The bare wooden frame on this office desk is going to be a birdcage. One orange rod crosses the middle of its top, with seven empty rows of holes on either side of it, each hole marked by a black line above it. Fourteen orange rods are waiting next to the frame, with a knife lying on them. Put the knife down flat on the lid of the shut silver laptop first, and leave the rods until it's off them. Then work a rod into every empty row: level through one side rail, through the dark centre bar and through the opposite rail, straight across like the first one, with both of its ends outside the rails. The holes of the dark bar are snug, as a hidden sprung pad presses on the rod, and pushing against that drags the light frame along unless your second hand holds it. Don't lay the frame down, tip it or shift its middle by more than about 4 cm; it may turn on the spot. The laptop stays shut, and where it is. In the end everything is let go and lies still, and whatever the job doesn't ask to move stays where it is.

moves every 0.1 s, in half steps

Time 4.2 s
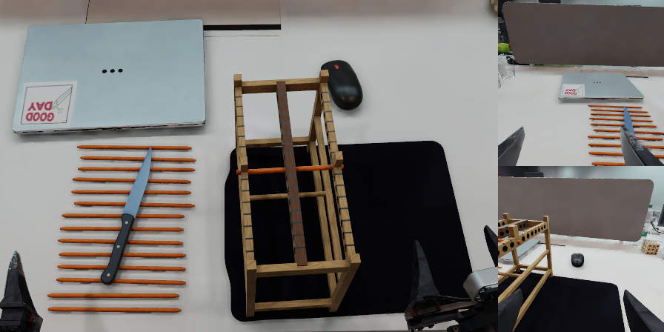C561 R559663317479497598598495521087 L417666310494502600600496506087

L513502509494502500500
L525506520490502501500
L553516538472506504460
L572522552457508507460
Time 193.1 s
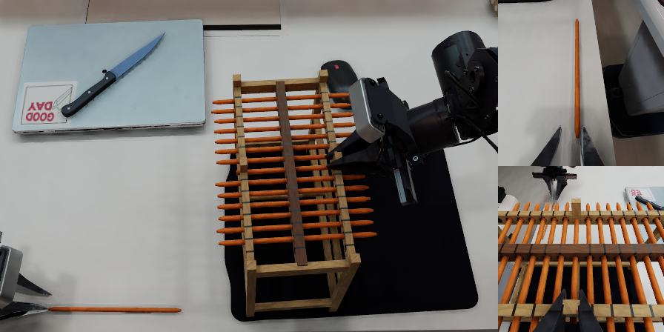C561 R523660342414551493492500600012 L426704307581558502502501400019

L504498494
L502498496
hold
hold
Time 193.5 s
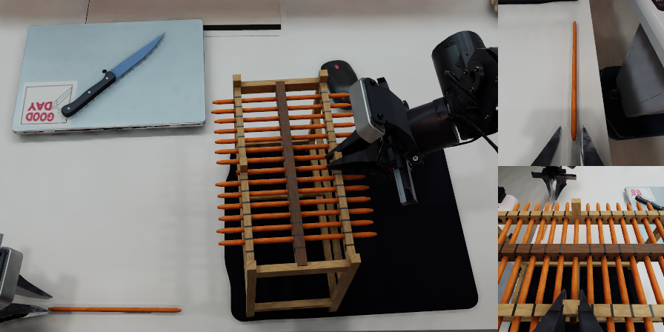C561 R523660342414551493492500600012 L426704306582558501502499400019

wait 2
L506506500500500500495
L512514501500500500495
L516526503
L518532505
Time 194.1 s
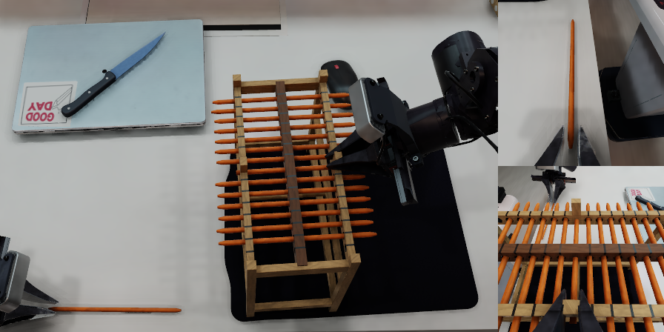C561 R523660342414551493492500600012 L428707306582557501502499400014

L511530507
L504524506
L498518504
L494516502502502506500
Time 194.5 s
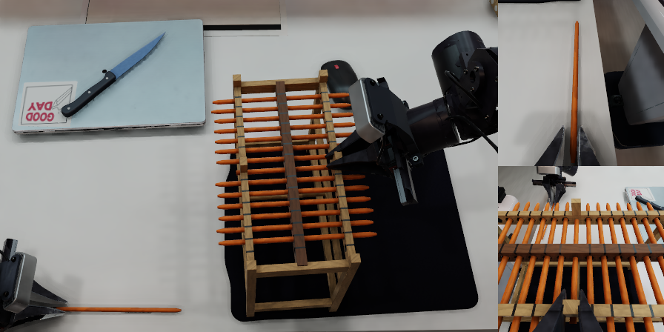C561 R523660342414551493492500600012 L430709306584554503504499400014

L492516499501504508486
L492516499501504510486
L492516495499506510500
L492516495499506510500
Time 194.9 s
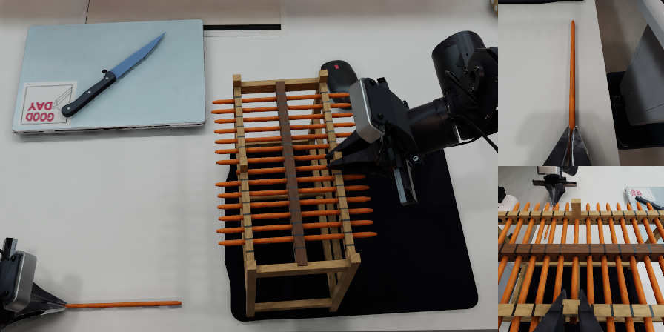C561 R523660342414551493492500600012 L430709307584554504505500400005

L492516495499506510500
L492500495499506508496
L492486495499506508496
L494446496504502506496
L502406496508498503496
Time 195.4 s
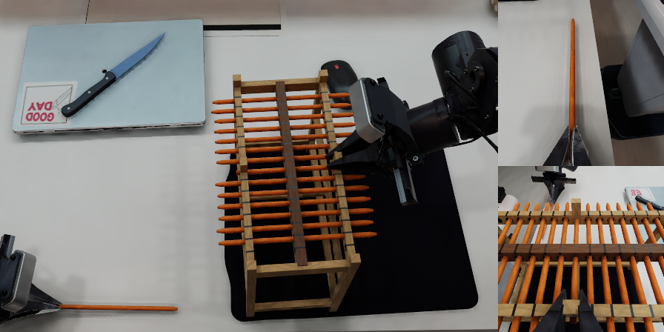C561 R523660342414551493492500600012 L429704306580559502501501400005

L514370497514494495496
L520356498517490491496
L532352498519490489496
L540352499519490487496
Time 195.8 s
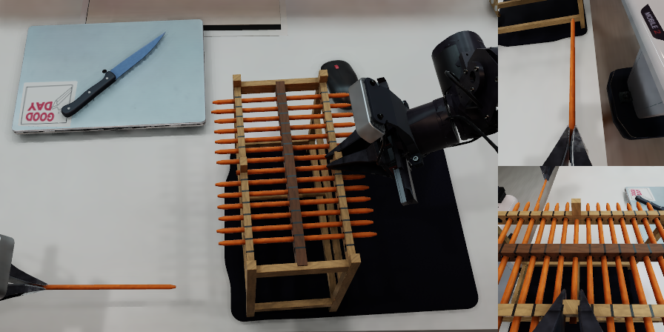C561 R523660342414551493492500600012 L432680306580560512504514401005

L550378500513490489496
L558400502507492489496
L562440505503494490496
L562468507501494490496
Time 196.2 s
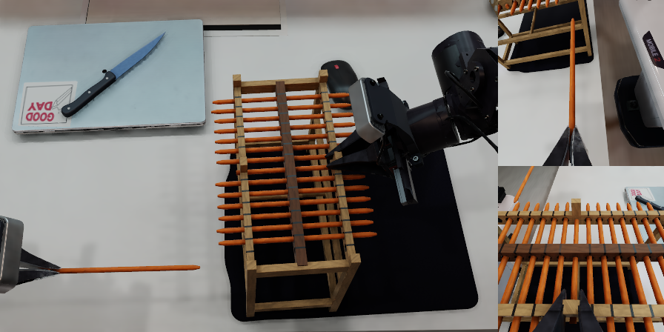C561 R523660342414551493492500600012 L441666306580558516506519402005

L561484511501494490496
L561486513501496490496
L547484512501496490496
L533482509501496490496
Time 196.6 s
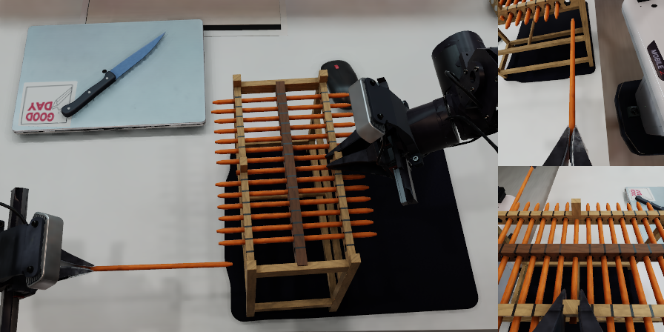C561 R523660342414551493492500600012 L450667307580558516507518402005

L524484506501496492496
L518484503503498492496
L512486503503500492496
L508486503503500492496
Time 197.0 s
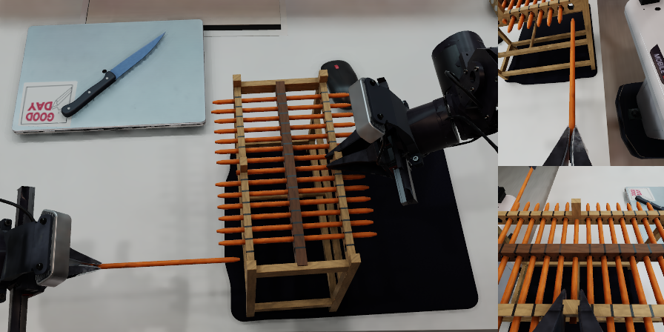C561 R523660342414551493492500600012 L452666307580558517508517402005

L508486501503500492496
L508486501503500492496
L508486501503500492496
L506488500502500494496
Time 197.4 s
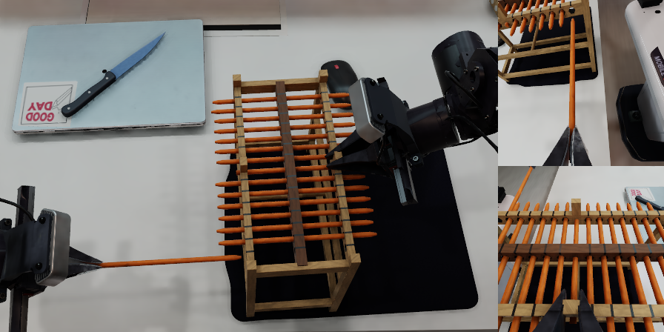C561 R523660342414551493492500600012 L452665307581556518509518402005

L504492500
L502496500
hold
hold
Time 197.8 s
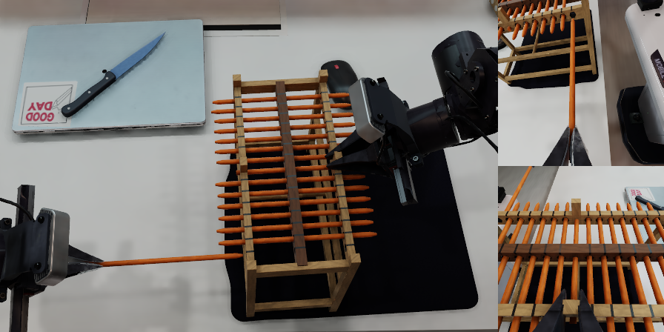C561 R523660342414551493492500600012 L453665307581555518509518402005

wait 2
L502496500
L504496498
L504496498
hold
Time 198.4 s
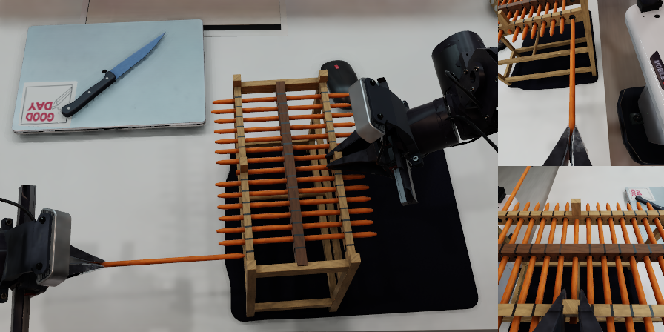C561 R523660342414551493492500600012 L453664307581555518509518402005

L502500500
L504500500
L504500500
L504502500
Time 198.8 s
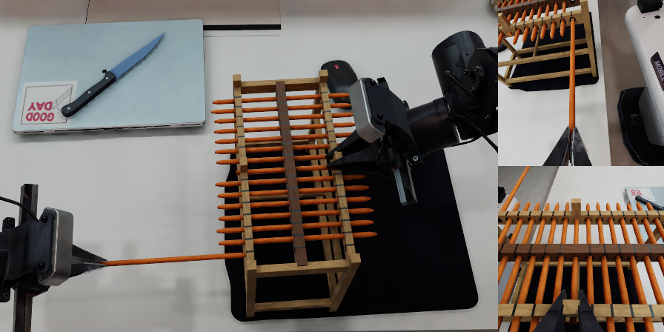C561 R523660342414551493492500600012 L454664307582555518509519402005

L504502500
L504502500
hold
L502504500
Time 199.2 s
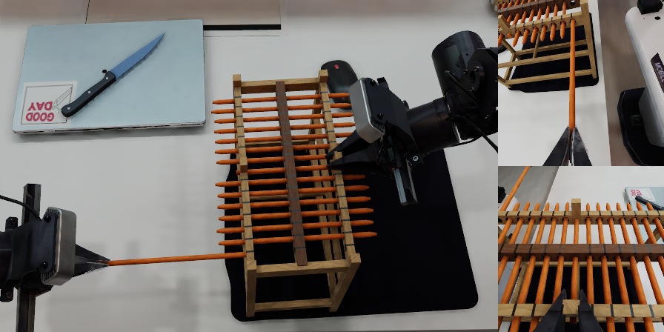C561 R523660342414551493492500600012 L455664307582555518509519402005

hold
hold
hold
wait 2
L512502501
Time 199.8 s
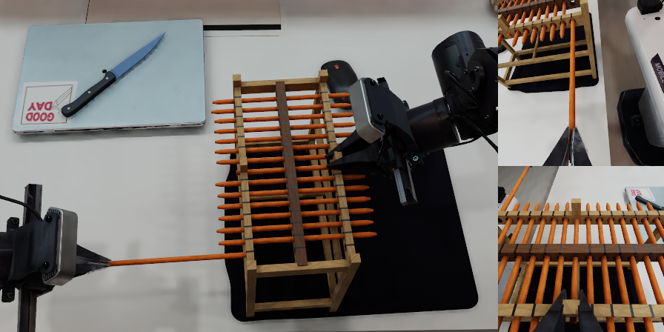C561 R523660342414551493491500600012 L456664307582555518509518402005

L524502502
L538500505
L548500506
L548500508
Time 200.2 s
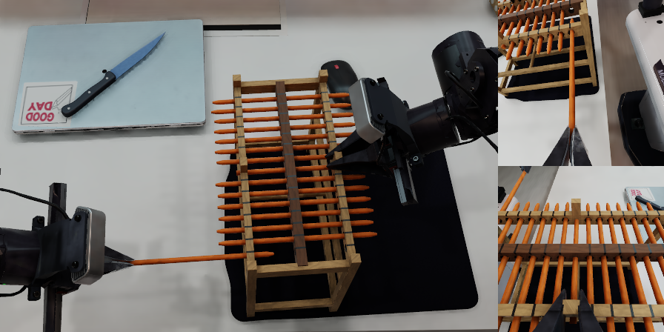C561 R523660342414551493491500600012 L463664308582555517508519402005

L542500507
L538500507
L538500507
L542500507
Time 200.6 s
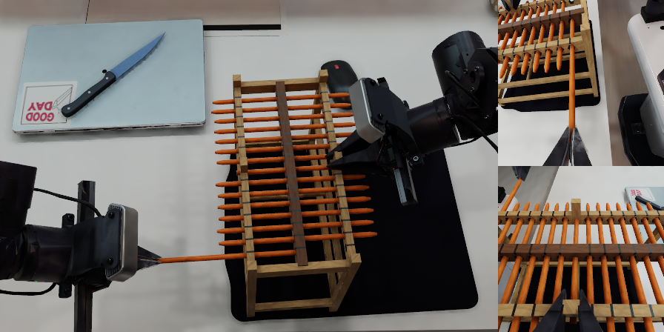C561 R523660342414551493492500600012 L471664308581556518509518402005

L546500508
L552500506
L556500506
L556500506
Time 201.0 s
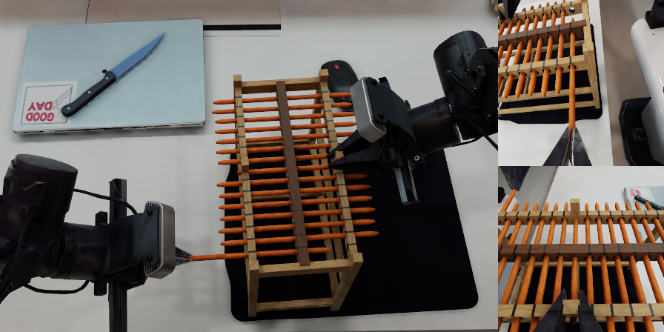C561 R523660342414551493492500600012 L480664309581556518509518402005

L558498508
L558498508
L558498508
L546498508
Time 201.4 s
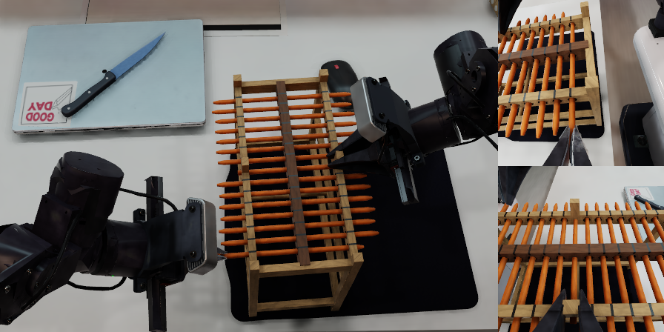C561 R523660342414551493492500600012 L490664310581556518509518402005

L536498505
L520500504
L510500503
L504500502
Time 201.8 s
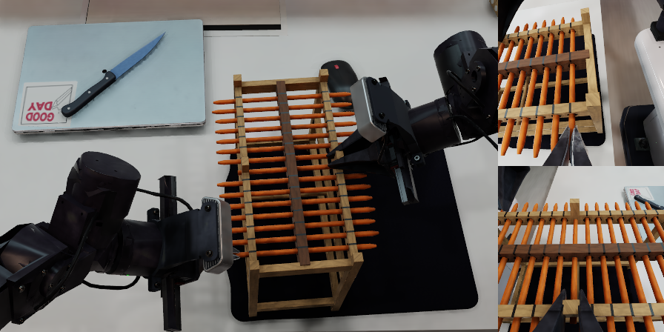C561 R523660342414551493492500600012 L493664310581556518509518402005

L504500502
L504500502
L504500502
L504500502
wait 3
R498500500500498500515 L500500502500500502514
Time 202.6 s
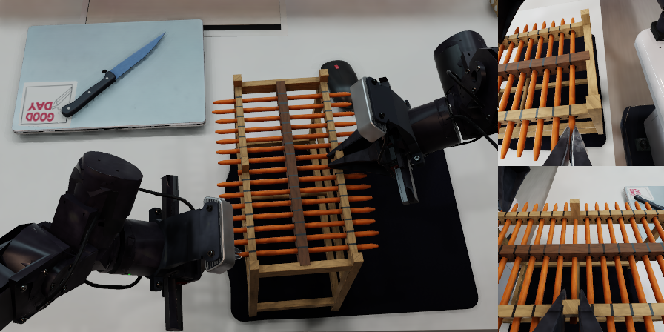C561 R523660342414551493492500600013 L493664311581556518509518402006

R498500500500500500515 L500500502500500502507
R500500500500500500511
R507502509 L496496502
R507502509 L498496502
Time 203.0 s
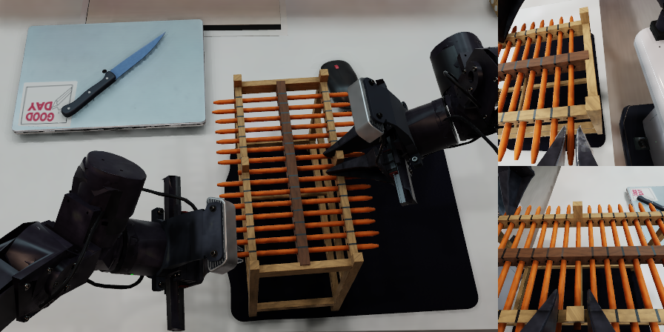C561 R522660341414550492492502600025 L494665311580557517509518402012

R504502506 L498496502
R504502504 L498496502
R506486502 L484498499
R508472503 L470500498
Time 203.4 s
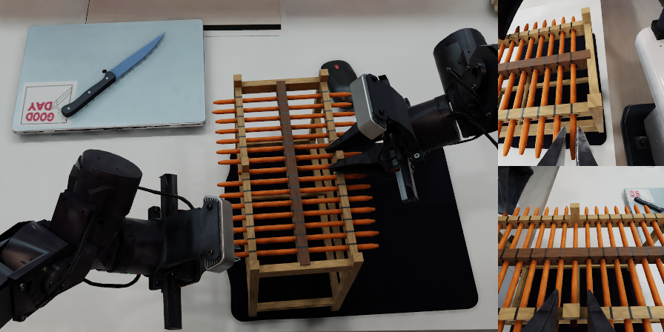C561 R523658342414550493492500600025 L492664311580557518509519402012

R520458500500502500500 L442498492498502498518
R532452498498506500500 L421498486498502500518
R532460498 L421488484498504500510
R524472498 L429480482496506500500
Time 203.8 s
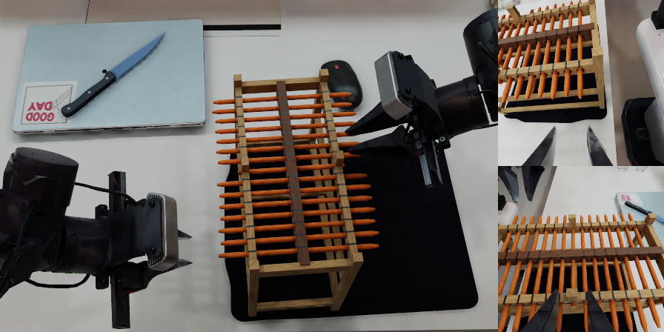C561 R528649343414551496495499600025 L477662311580557520511519402029

R510490495 L453480484496506498500
R502500494 L473482484498506496500
L491490487498504496500
L499494492
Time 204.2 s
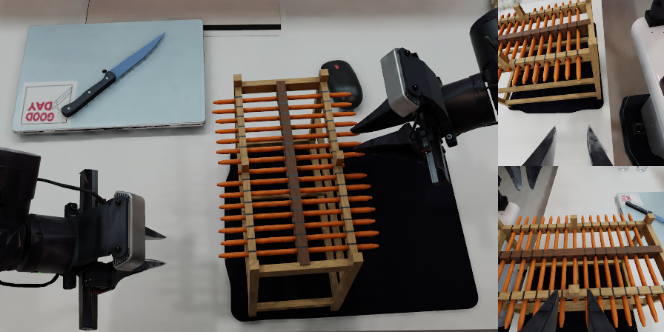C561 R529649343414551496495500600025 L472659309580557519510519402029

L502496494
L504498494
L504498494
L504498496
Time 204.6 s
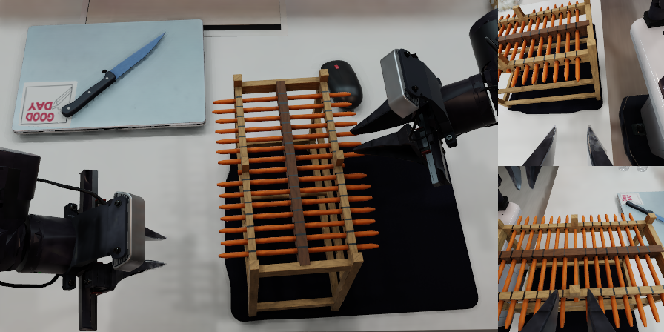C561 R529649343414551495495500600025 L472659309580556519510519402029

L502498496
hold
hold
hold
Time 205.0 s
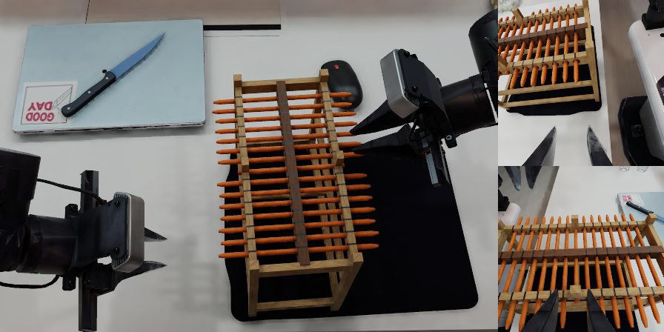C561 R529649342414550495495501600025 L472659309581556518509518402029

hold
hold
hold
hold
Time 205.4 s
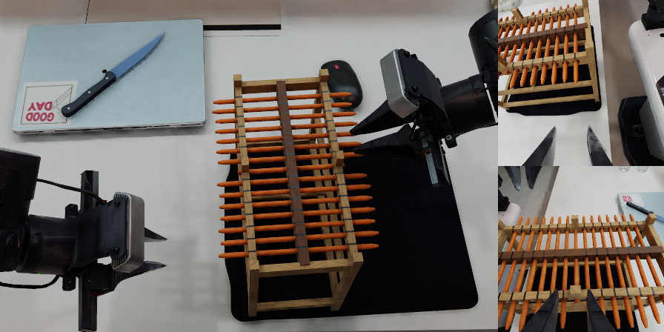C561 R529649342414550495495501600025 L472659309581556518509518402029

hold
hold
hold
hold
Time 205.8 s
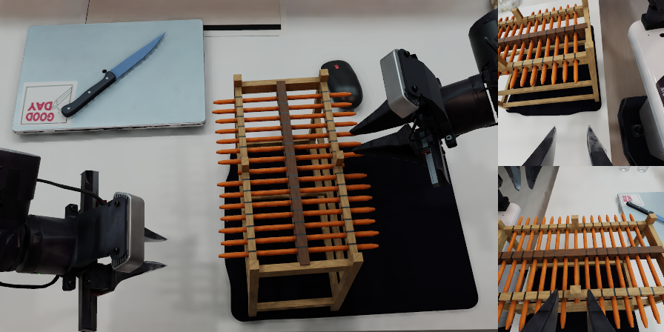C561 R529649342414550495495501600025 L472659309581556518509518402029

hold
hold
hold
hold
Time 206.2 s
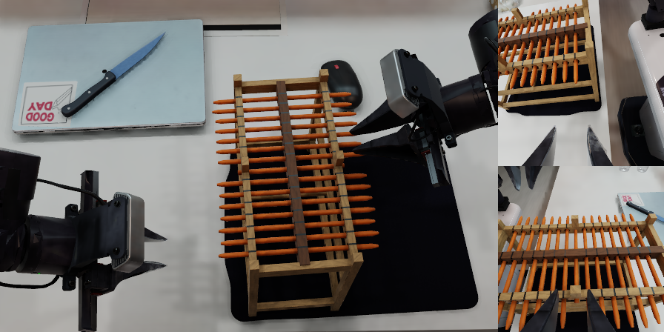C561 R529649342414550495495501600025 L472659309581556518509518402029

done
